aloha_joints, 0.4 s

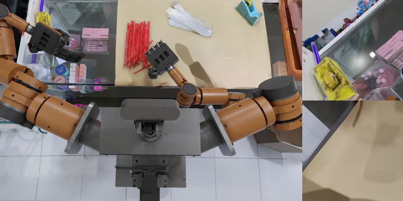R joints 119 -107 25 80 -50 -64 -122, 331 -21 42, -7 -7 -100, -100 2 7, 61, tips -96 -72 151, -112 -136 154, -86 -152 152, -37 -90 42, -19 -109 35. L joints -91 -31 -116 64 -122 -125 -36, 439 511 90, 57 1 -82, 2 -100 0, 151, tips -94 46 167, -183 207 115, -160 232 111, -37 90 43, -19 109 34. Camera -146 -6 1270, 22 1 -98, 1 -100 0
[-1.582, -0.538, -2.022, 1.119, -2.127, -2.185, -0.634, 1.00, -0.094, 0.046, 0.167, -0.183, 0.207, 0.115, -0.160, 0.232, 0.111, -0.037, 0.090, 0.043, -0.019, 0.109, 0.034, 2.079, -1.860, 0.437, 1.397, -0.881, -1.111, -2.138, 0.41, -0.096, -0.072, 0.151, -0.112, -0.136, 0.154, -0.086, -0.152, 0.152, -0.037, -0.090, 0.042, -0.019, -0.109, 0.035]

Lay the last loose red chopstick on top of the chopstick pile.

[-1.582, -0.538, -2.022, 1.119, -2.127, -2.185, -0.634, 1.00, -0.094, 0.046, 0.167, -0.183, 0.207, 0.115, -0.159, 0.231, 0.111, -0.037, 0.090, 0.043, -0.019, 0.109, 0.034, 2.109, -1.774, 0.341, 1.389, -0.857, -1.115, -2.013, 0.40, -0.096, -0.072, 0.151, -0.113, -0.135, 0.150, -0.086, -0.152, 0.152, -0.037, -0.091, 0.043, -0.019, -0.109, 0.035]
